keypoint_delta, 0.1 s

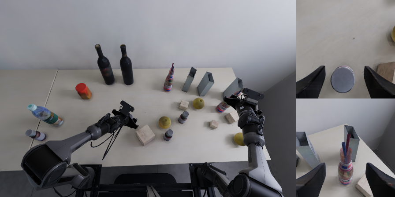R 479 611 339, 38 53 76, 90 0 -44, 64. L -83 757 296, 33 82 48, 82 1 -57, 65. Camera 861, 2 88 48, 100 -2 0

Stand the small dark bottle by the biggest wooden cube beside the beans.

R500500500496500502504500498 L497503499503501497495502500
